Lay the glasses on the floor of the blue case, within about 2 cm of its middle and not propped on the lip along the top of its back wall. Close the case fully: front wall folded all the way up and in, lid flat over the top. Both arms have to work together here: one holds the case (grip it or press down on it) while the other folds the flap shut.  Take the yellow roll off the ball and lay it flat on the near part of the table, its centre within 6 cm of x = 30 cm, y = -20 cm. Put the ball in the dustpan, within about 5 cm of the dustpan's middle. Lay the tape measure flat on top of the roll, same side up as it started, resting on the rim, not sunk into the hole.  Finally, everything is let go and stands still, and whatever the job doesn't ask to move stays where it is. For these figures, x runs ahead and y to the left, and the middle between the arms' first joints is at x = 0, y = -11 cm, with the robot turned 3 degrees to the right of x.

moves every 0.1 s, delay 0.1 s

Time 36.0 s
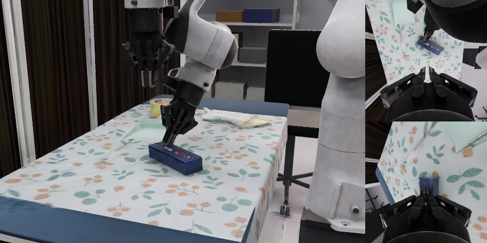C516 R492585508459586469568551553001e578450544 L483539483502600501593499462012e583431435

R502482500501504497499 L497496498
R505474502501506496499e528480496 L497497499
R510472503500506496499 L498497500
R514463505501508495499 L499497501
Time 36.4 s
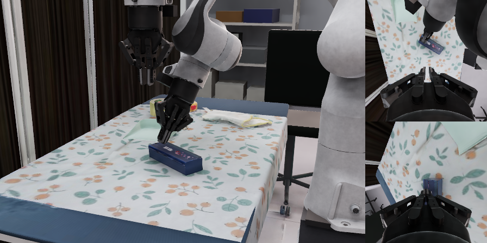C516 R489583508460587471571549551001e579449544 L483539483500600500593500464012e583431435

R517463516500510493499 L499497502
R519465528500512492499 L499498502
R521474540500513491499
R521484548499513491499
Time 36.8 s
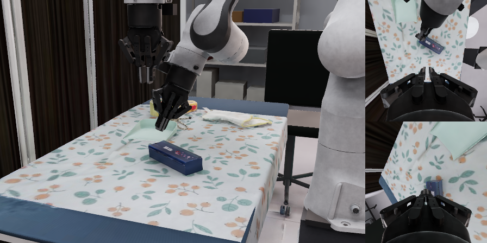C516 R487575512461589477577545544001e587445542 L482538483500600500593500464012e583431436

R520491550499512491499
R519496549499511491499
R518496547499511491499
R517496544499511491499
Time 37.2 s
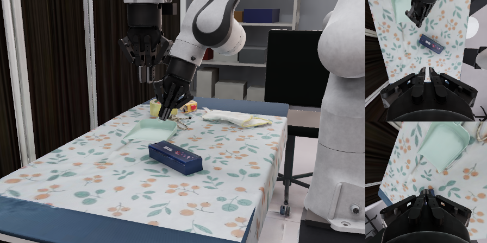C516 R489573528465592482585539534001e591442544 L482538483500600500593499464012e583431436

R516495542499511491499
R516495541499511492499
R516495541499511492499
R516495541499511492499
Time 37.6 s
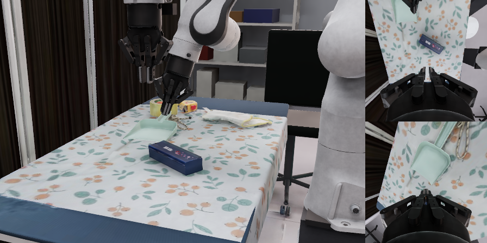C516 R489574543469594487591533525001e592441547 L482538483501600499593499464012e583431436

R515495542499511492499
R514495542499511492499
R512495542498511492499
R510495542498511492499
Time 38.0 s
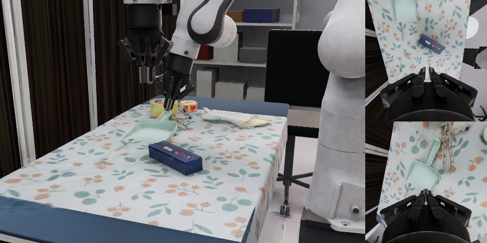C516 R491574558474596492595527515001e592441550 L482538483501600499593499464012e583431436

R508495543498512492499
R506495544498512492499
R505497544499512491499
R504499545499512491499
